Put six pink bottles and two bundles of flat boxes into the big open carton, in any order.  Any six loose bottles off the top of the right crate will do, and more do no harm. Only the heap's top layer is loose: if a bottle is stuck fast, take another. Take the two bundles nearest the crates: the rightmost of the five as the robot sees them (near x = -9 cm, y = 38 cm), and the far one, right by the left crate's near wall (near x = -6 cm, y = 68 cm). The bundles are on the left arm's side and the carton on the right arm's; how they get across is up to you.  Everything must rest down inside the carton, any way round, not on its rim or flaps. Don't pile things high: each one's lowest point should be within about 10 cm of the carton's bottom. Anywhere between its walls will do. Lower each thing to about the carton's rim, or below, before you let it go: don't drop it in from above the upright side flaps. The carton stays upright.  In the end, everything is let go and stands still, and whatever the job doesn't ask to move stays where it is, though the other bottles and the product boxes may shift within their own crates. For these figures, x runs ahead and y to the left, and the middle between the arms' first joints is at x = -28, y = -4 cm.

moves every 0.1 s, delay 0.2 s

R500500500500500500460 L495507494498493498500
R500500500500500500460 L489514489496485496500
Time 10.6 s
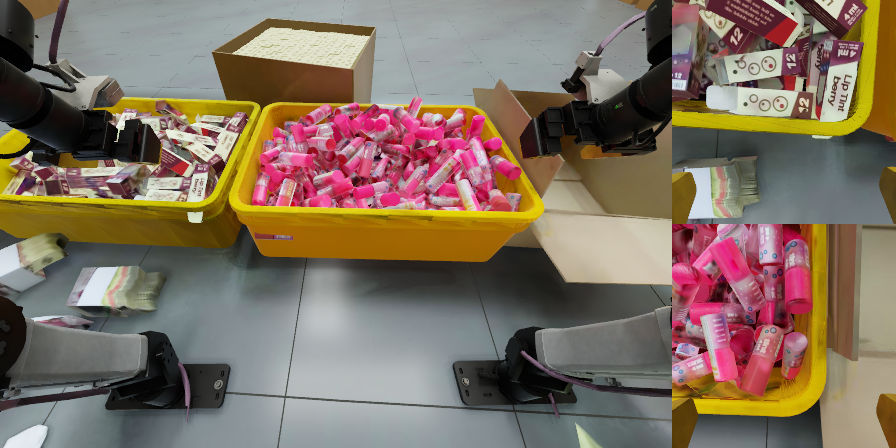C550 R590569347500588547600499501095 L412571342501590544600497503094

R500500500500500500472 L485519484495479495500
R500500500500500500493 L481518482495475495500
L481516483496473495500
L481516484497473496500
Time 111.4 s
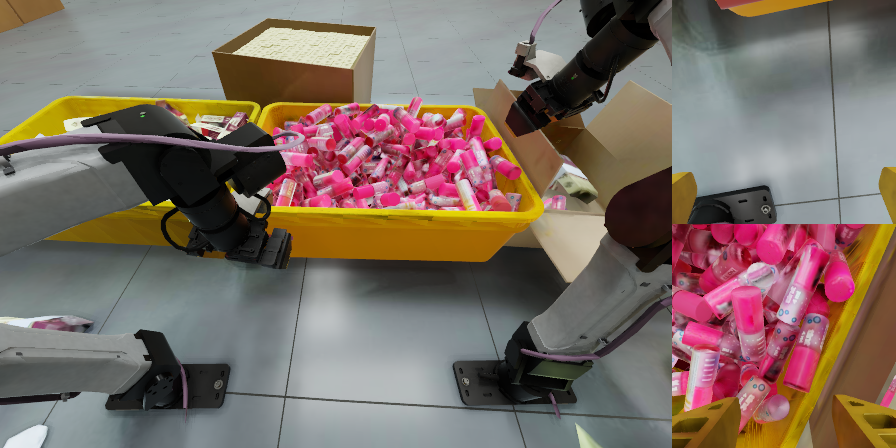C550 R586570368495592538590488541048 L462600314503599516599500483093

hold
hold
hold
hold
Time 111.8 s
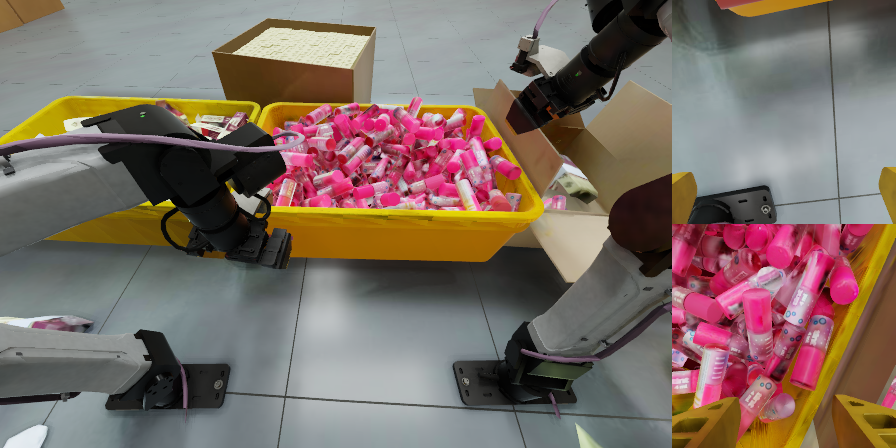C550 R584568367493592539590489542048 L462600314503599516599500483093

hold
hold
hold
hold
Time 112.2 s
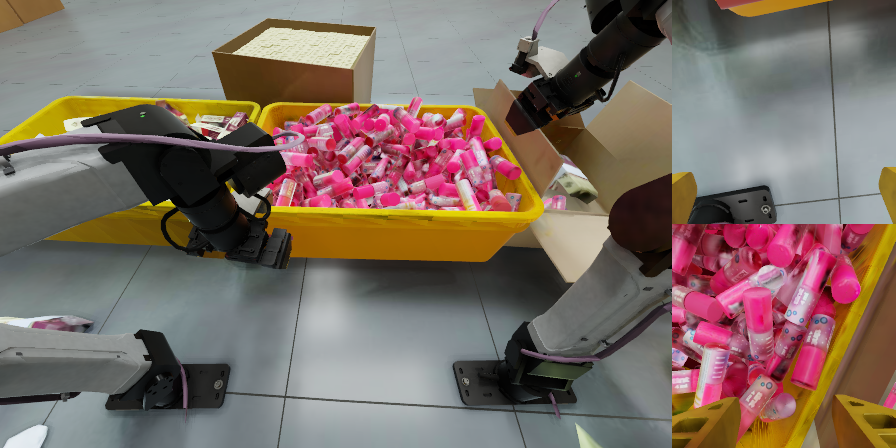C550 R584569367493592539590489542048 L462600314503599516599500483093

R494512505499502498500
R487524510498504497500
R486527512498505496500
R488529515500507494500
R491530516502510493500
R493526514502510493500
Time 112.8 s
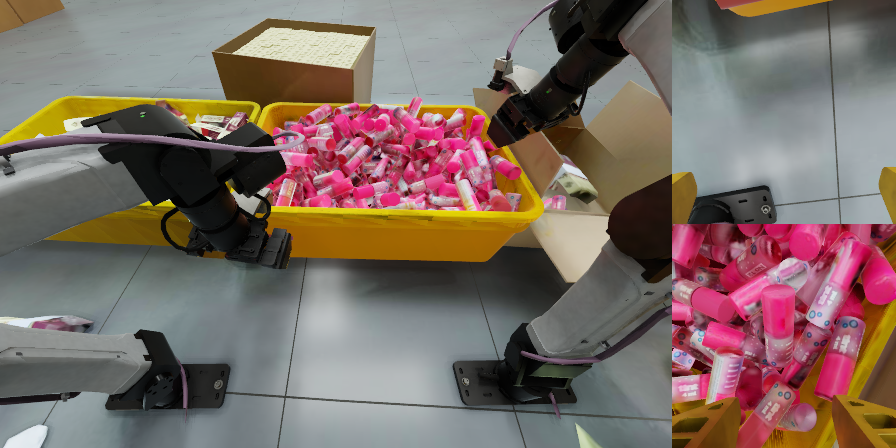C550 R579577367494594534590490543048 L462600314503599516599500483093

R498524516504509494500
R504521518505507496500
R506522517505506497500
R505517516505504497500
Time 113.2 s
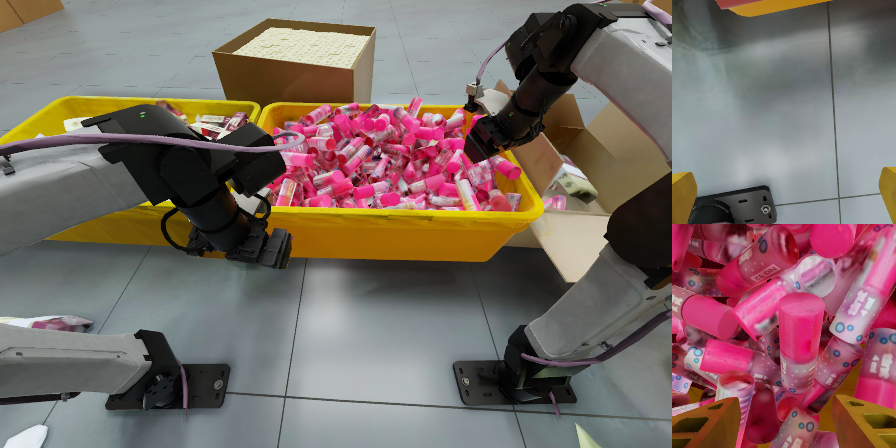C550 R574588369500595531591488539048 L462600314503599516599500483093

R504508513505503498500
R504505512505503498500
R504506510504502498500
R504508508503502498500
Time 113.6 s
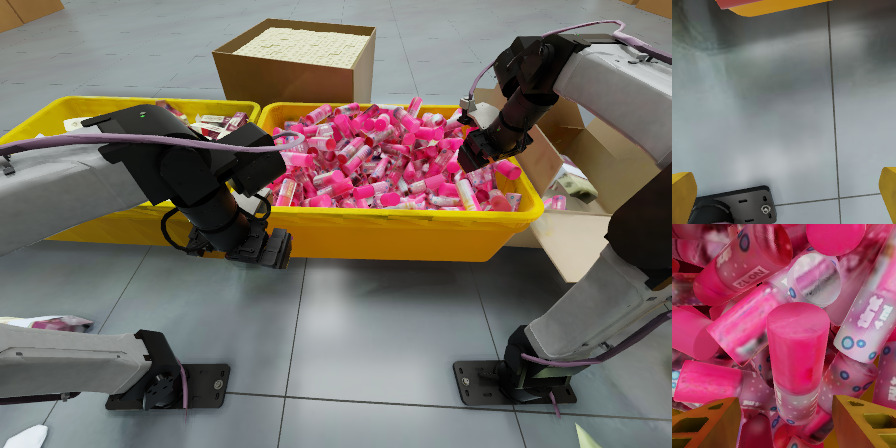C550 R575594372502595532592486536048 L462600314503599516599500483093

R504507507502502498500
R504506507502502498500
R504506507502502498500
R504508506
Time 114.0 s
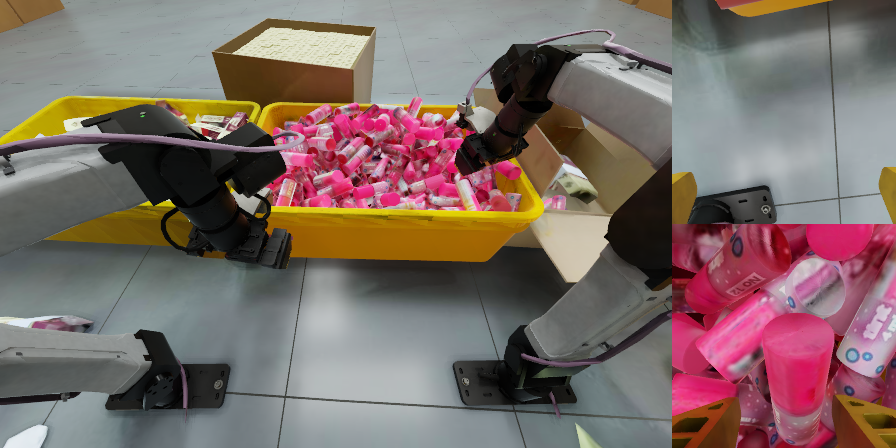C550 R575597373502594533592486535048 L462600314503599516599500483093

R504507505
R504504505
R504502505
R504501504
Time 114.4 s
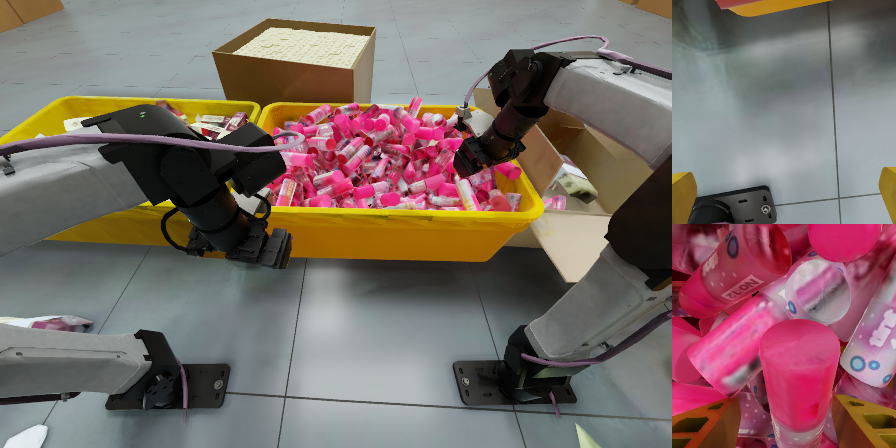C550 R575599374502594534592486535048 L462600314503599516599500483093

R504501503
R504501503
R504501503
R503501502
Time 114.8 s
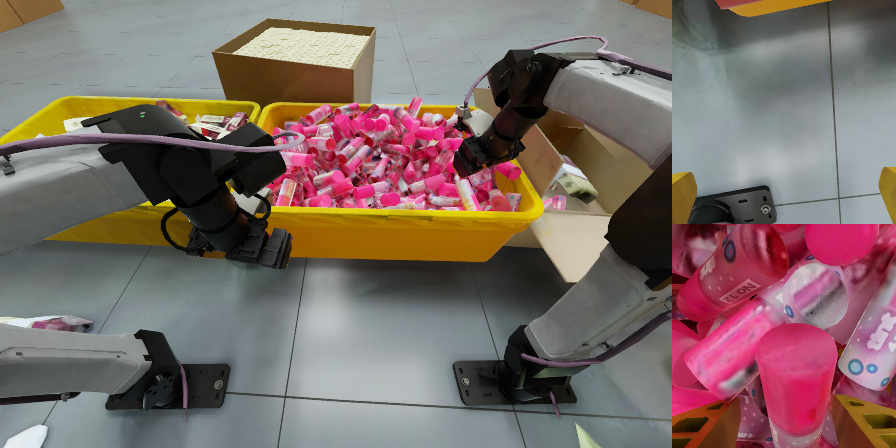C550 R575599374502594535593485535048 L462600314503599516599500483093

R502501502
R501501502
R500502502
R500501502
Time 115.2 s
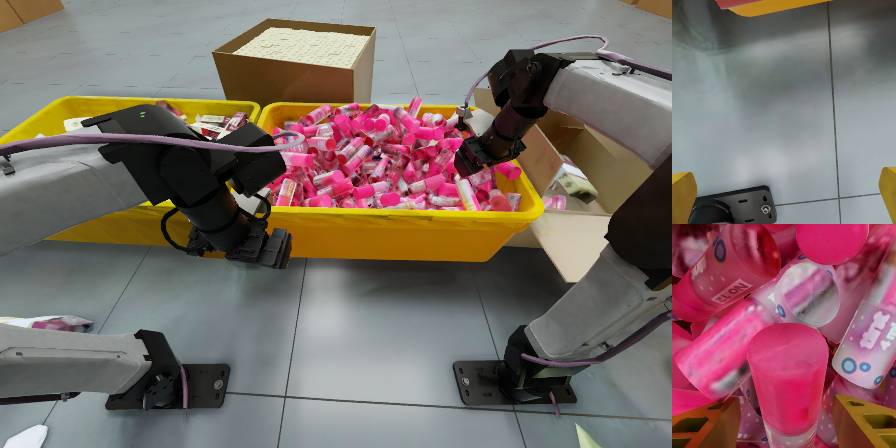C550 R576599374504594535593484534048 L462600314503599516599500483093

R500501502
R500501501
R500501502
R500502502
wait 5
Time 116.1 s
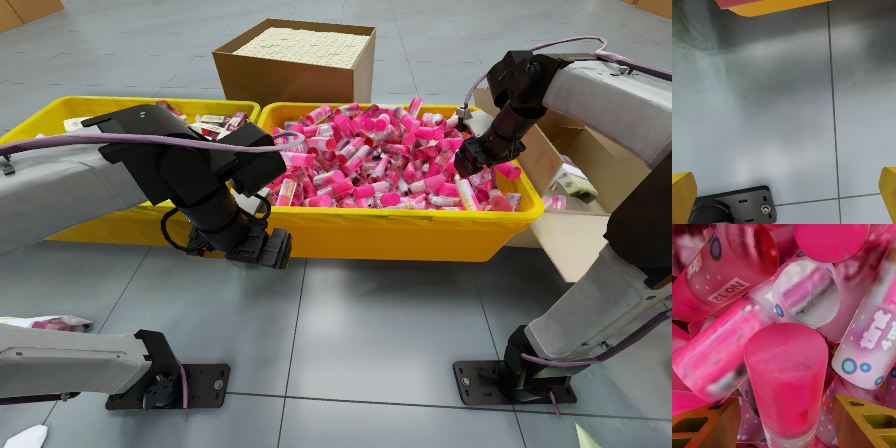C550 R576600374504594534593483534048 L462600314503599516599500483093

R500499501501499500494
R500499501501499500494
R500499501501500500489
R500499501501500500489
R500499501501500500489
R500499501501500500489
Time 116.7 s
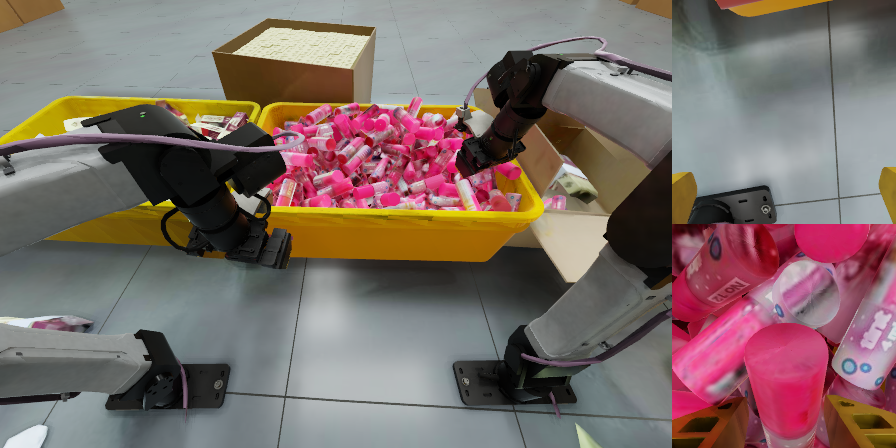C550 R576600374504594534593483534037 L462600314503599516599500483093

R500499501501500500489
R500499501501500500489
R500499501501500500494
R500499501501500500494
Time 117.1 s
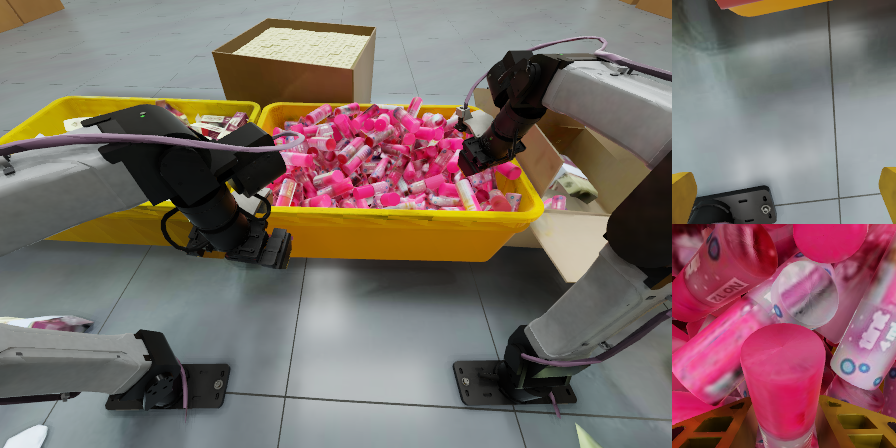C550 R576600374505594534593483534029 L462600314503599516599500483093

R499489499501500500494
R499478497501500500504
R502454492502501501500
R504434487
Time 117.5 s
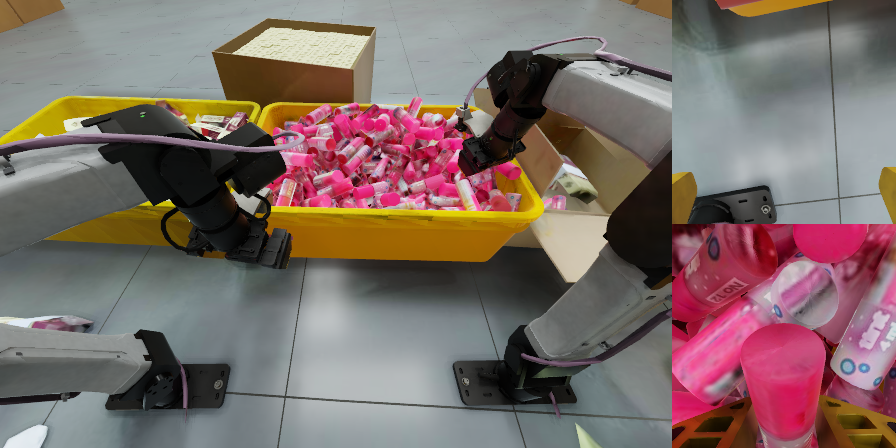C550 R576599375505594535593483534029 L462600314503599516599500483093

R510428477500503502500
R515434469498505503500
R528454465494509504500
R536469467493512504500
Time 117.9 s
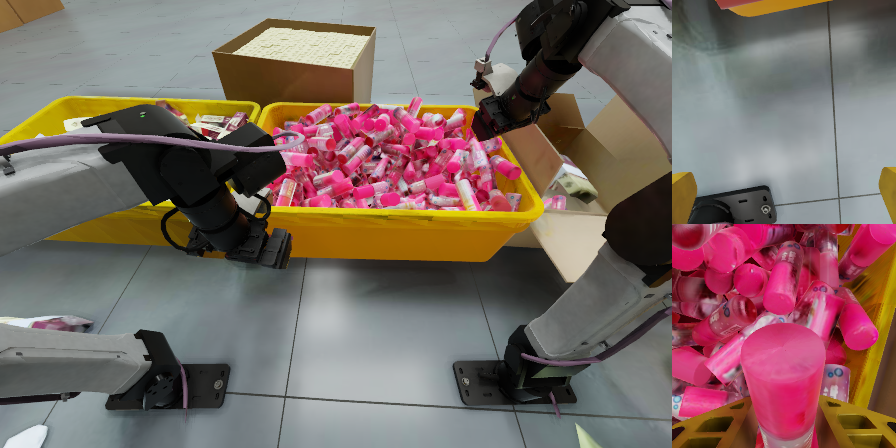C550 R578576378504587548593479529029 L462600314503599516599500483093

R540489472491514505500
R540500476491514505500
R538504480492513506500
R537506484493513506500
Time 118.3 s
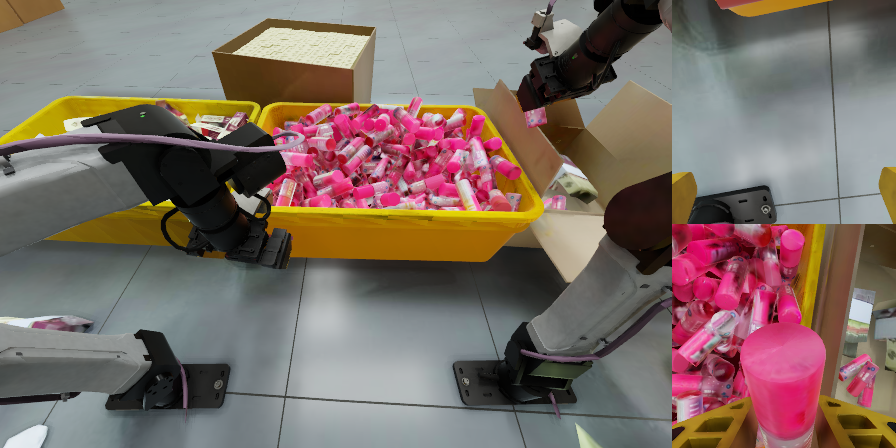C550 R593562374510586550597481513029 L462600314503599516599500483093

R537506486495513505500
R536508487495512505500
R534514489496511505500
R534519493496511505500
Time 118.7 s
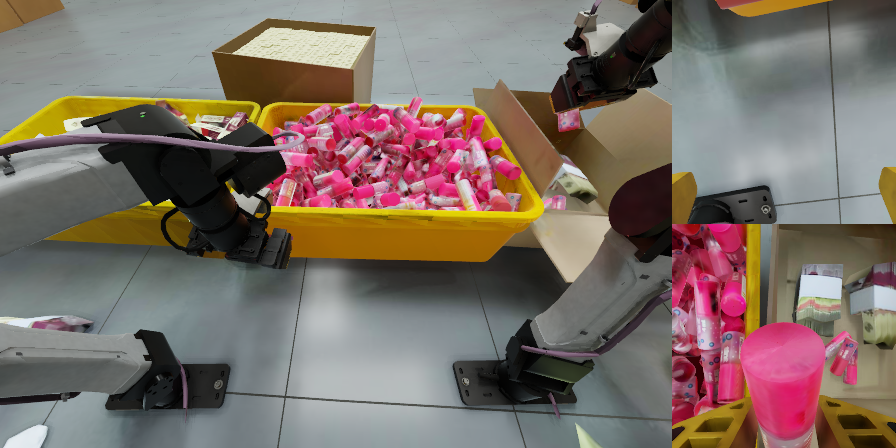C550 R608563372515587547599484498029 L462600314503599516599500483094

R532522495497510505500
R530527498497509505500
R528531500498508505500
R527533502498507505500
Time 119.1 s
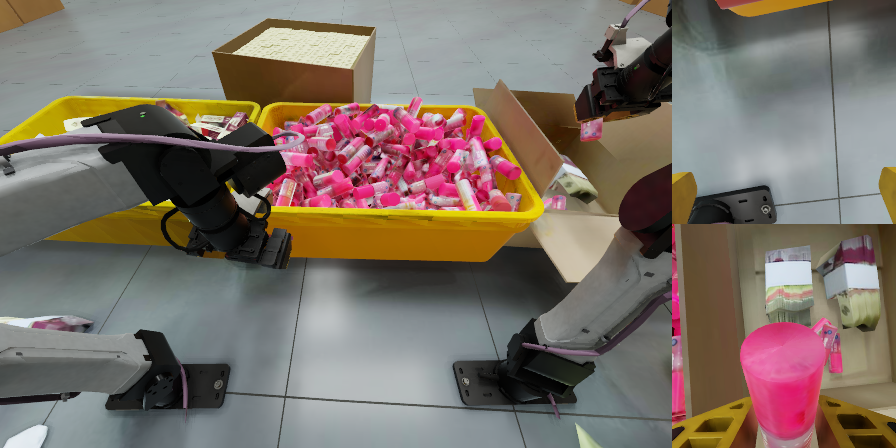C550 R621568371519588544598487485029 L462600314503599516599500483094

R525534503499507505500
R524533504500506504500
R523536504500506505500
R521537504500505505500
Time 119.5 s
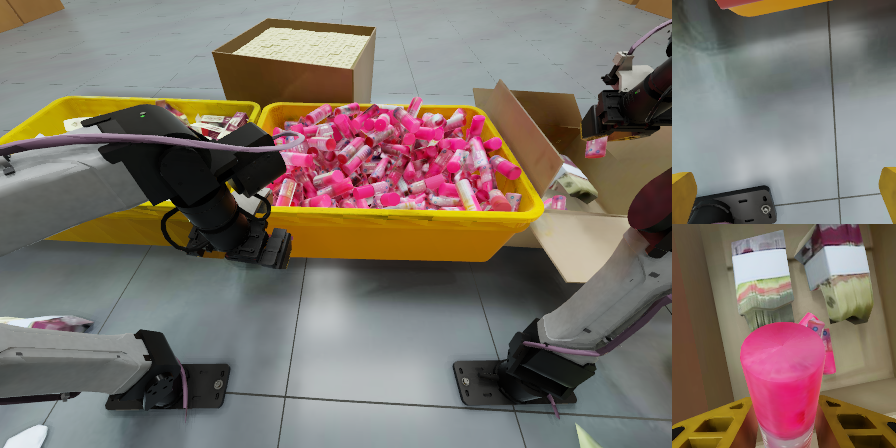C550 R630578372520589542597489478029 L462600314503599516599500483094

R521538505500505505500
R519539505500504505500
R518540506500504505500
R517541505500504505500
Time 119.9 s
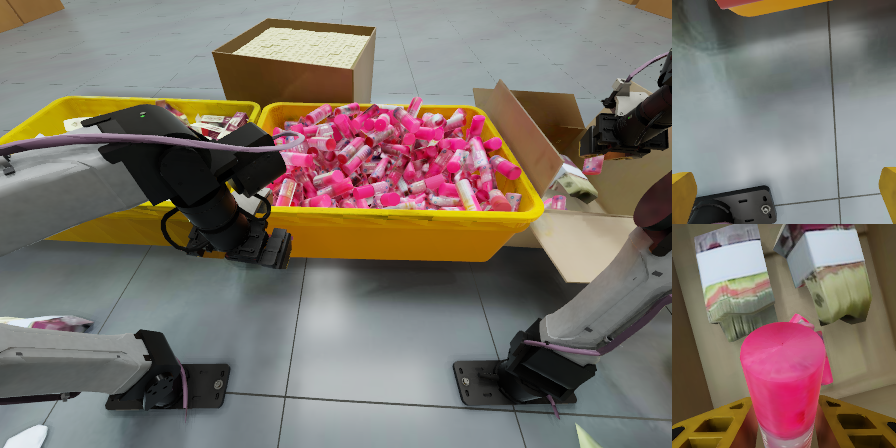C550 R638590373520589541596492472029 L462600314503599516599500483094

R517540505500504505500
R516541505500503505500
R515541505500503505500
R513540504500503505500
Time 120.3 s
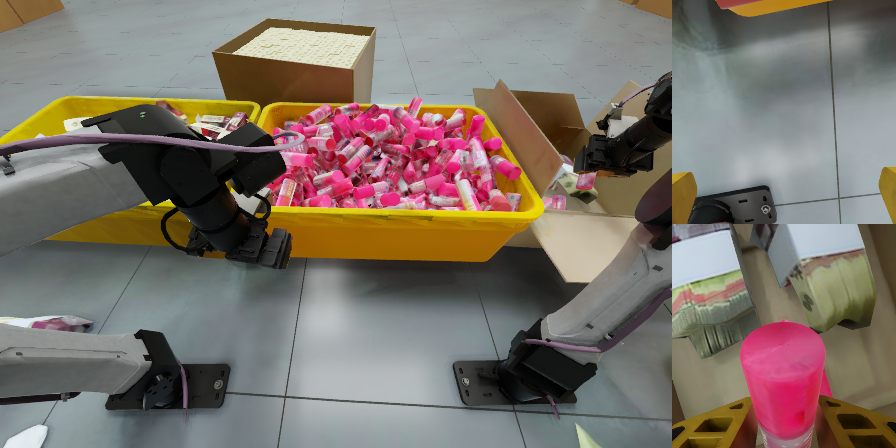C550 R645603375519589540594494467029 L462600314503599516599500483094

R508530502499502504500
R506525501499501504500
R504521501499501504500
R503521499499501504500
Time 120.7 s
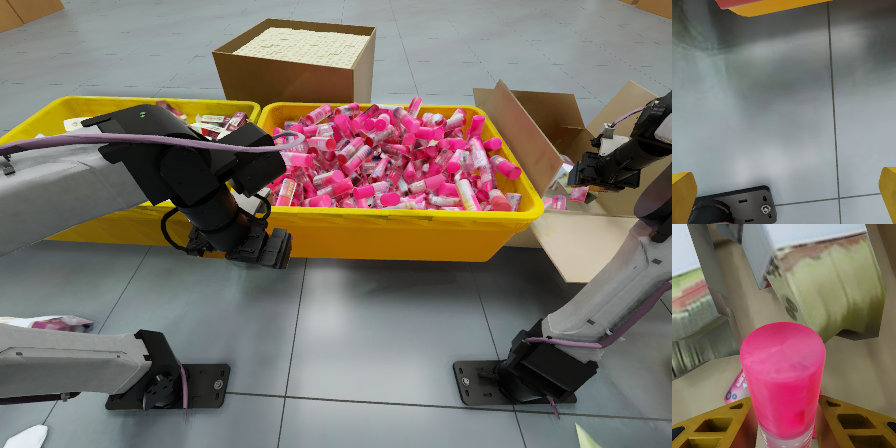C550 R651615377519589541593496464029 L462600314503599516599500483094

R501523497498501505500
R500521496497501505500
R499518496497501505500
R498516496497501505500
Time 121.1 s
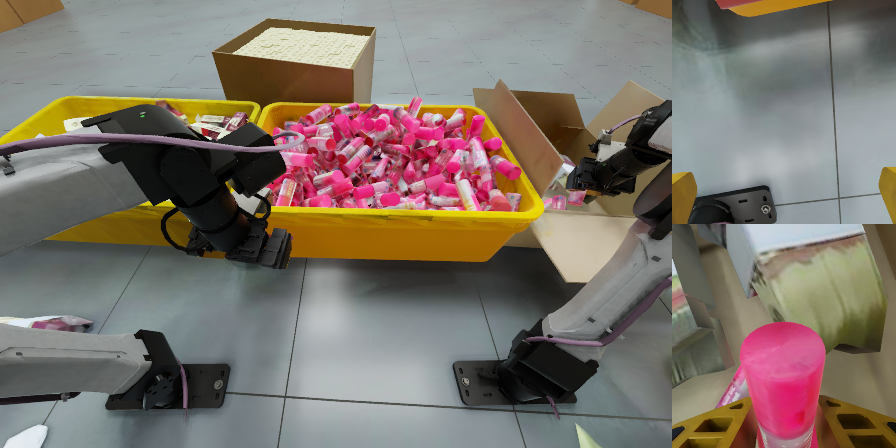C550 R653619378520589542593497463029 L462600314503599516599500483094

R497515496497500505500
R497516495497500505500
R497517494497500505500
R496515493497500505500
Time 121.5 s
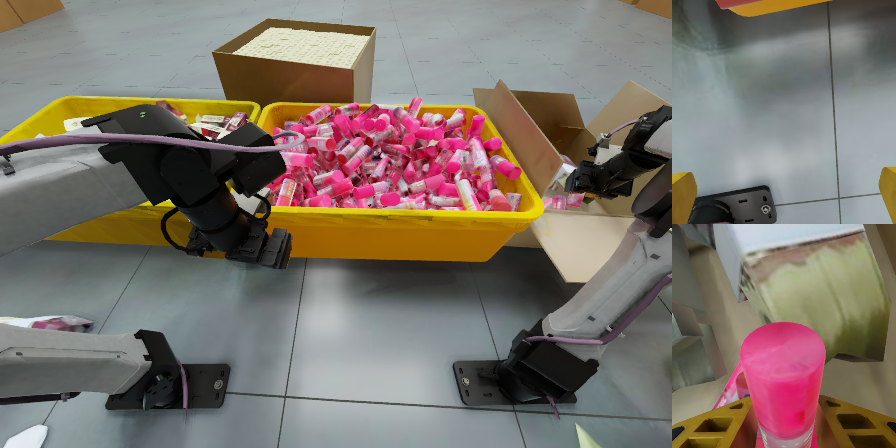C550 R654621379520588542592497462029 L462600314503599516599500483094

R495513493496500505500
R494510494496500505500
R493509494496500505500
R494508494497500505500
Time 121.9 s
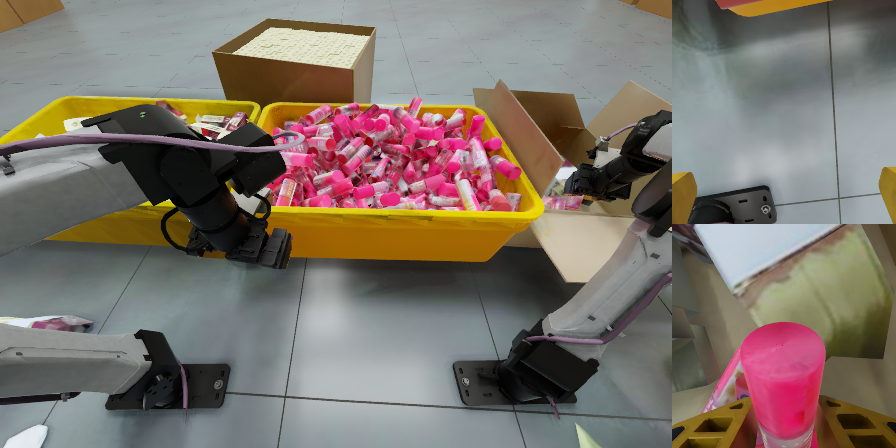C550 R655623379520588542592497462029 L462600314503599516599500483094

R493507494497500505500
R494507494497500504500
R494506494497500504500
R495504496497500503500
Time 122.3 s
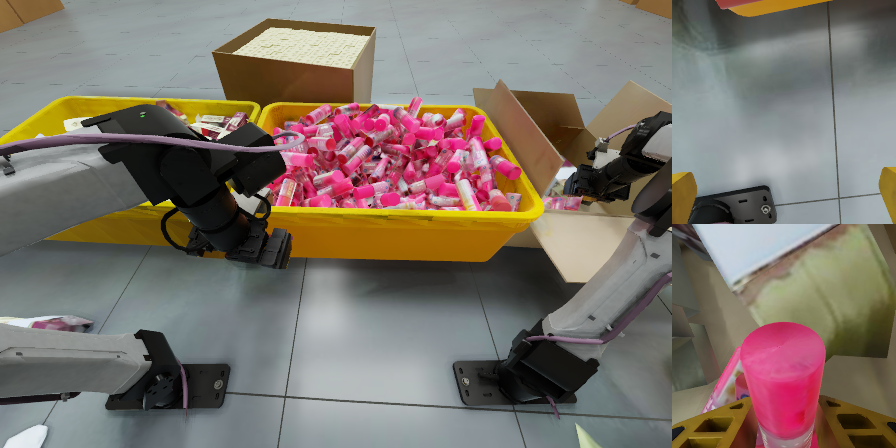C550 R655624379519589541592499461029 L462600314503599516599500483094

R497502497
hold
R501497502
R502495503
